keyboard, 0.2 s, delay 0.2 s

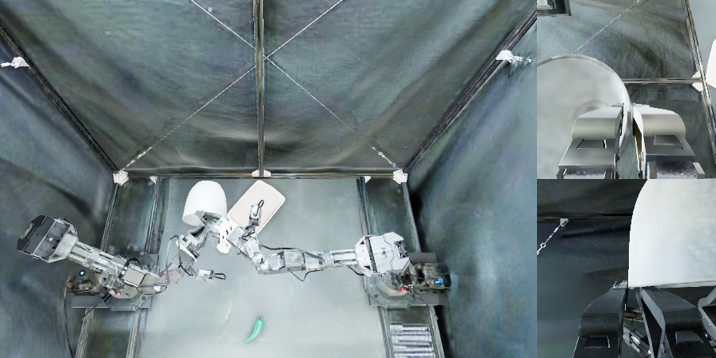R -171 839 326, -76 2 65, 2 100 0, 4. L -166 955 343, 61 0 79, -1 100 1, 5. Camera 1251, 1 89 46, 100 -2 0

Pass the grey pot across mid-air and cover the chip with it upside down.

R> f1 w1 x4 L> a1 z26
